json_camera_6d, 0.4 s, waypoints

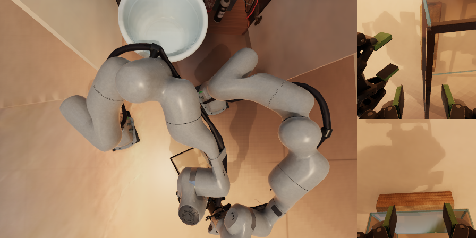R 159 418 872, -21 -22 95, -90 42 -10, 66. L 139 341 807, 31 9 95, -45 -86 23, 55. Camera 962, 9 -5 -100
{"right": {"position": [0.159, 0.418, 0.872], "rotation": [0.378, 0.882, 0.282, -0.902, 0.419, -0.103], "gripper": 0.066}, "left": {"position": [0.139, 0.341, 0.807], "rotation": [-0.840, 0.495, 0.223, -0.448, -0.864, 0.231], "gripper": 0.055}}

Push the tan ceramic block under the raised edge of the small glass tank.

{"right": {"position": [0.159, 0.418, 0.873], "rotation": [0.380, 0.885, 0.269, -0.902, 0.419, -0.103], "gripper": 0.066}, "left": {"position": [0.120, 0.331, 0.753], "rotation": [-0.836, 0.500, 0.227, -0.451, -0.861, 0.236], "gripper": 0.055}}
